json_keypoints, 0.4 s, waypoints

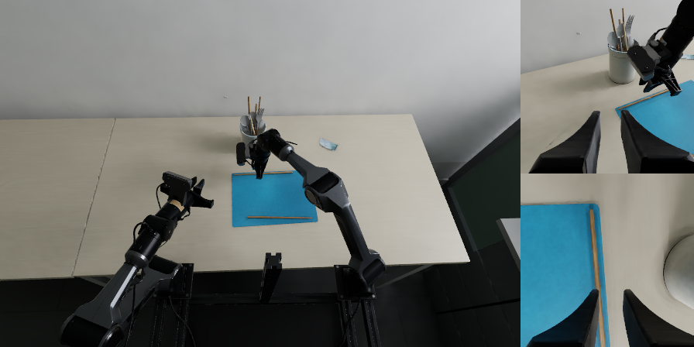R 426 35 69, 17 19 -97, 99 -2 17, 21. L 247 214 246, 86 -31 -42, -34 -94 0, 19. Camera -188 39 1046, 51 -2 -86, 0 -100 2
{"right": {"points": [405.4, 11.8, 184.7, 405.4, 35.4, 65.3, 445.9, 34.8, 72.2]}, "left": {"points": [144.3, 251.1, 295.4, 240.5, 196.1, 245.7, 253.5, 232.3, 245.5]}}

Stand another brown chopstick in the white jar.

{"right": {"points": [405.4, 17.7, 165.9, 394.8, 32.6, 45.4, 437.0, 35.6, 49.5]}, "left": {"points": [144.3, 251.1, 295.4, 240.5, 195.8, 245.6, 253.6, 232.5, 245.5]}}
